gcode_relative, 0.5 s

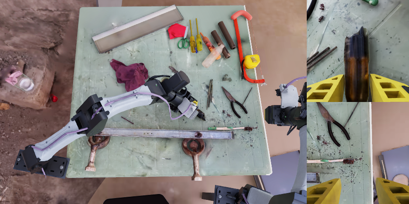R 304 -439 191, 33 6 -94, 18 -98 0, 39. L 332 -162 19, -7 -72 -69, -80 45 -39, 29. Camera -15 -58 1051, 32 6 -95, 17 -98 0

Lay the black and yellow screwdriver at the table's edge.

T1 G91 G1 X-1.0 Y-0.2 Z0.8 A0.0 B0.0 C0.0 S40.1
T2 G91 G1 X-10.0 Y18.5 Z72.2 A1.1 B-0.3 C2.1 S0.0
